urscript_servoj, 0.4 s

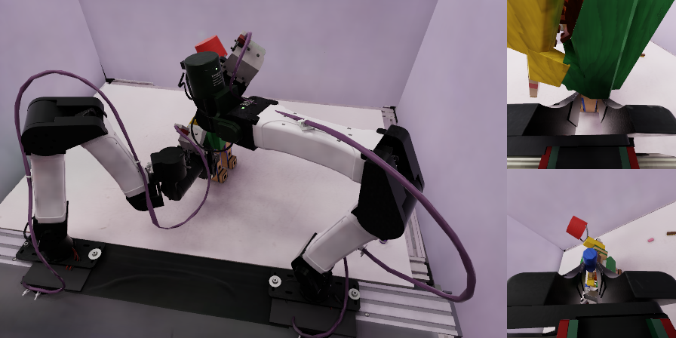R joints 64 71 64 -3 59 40, 284 -49 340, 99 6 -9, 0 -86 -52, 22. L joints -63 109 34 73 -48 -4, 305 -1 102, 97 -24 -2, -24 -97 2, 32. Camera -346 -219 727, 70 11 -71, 15 -99 0
servoj([1.1097, 1.2433, 1.1097, -0.0526, 1.0376, 0.7026]) # right
rq_move(195) # right
servoj([-1.1010, 1.9065, 0.5894, 1.2824, -0.8429, -0.0634]) # left
rq_move(169) # left

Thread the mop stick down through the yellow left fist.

servoj([1.1165, 1.2398, 1.1172, -0.0439, 1.0643, 0.6869]) # right
rq_move(224) # right
servoj([-1.1027, 1.9134, 0.5982, 1.2722, -0.8427, -0.0604]) # left
rq_move(202) # left
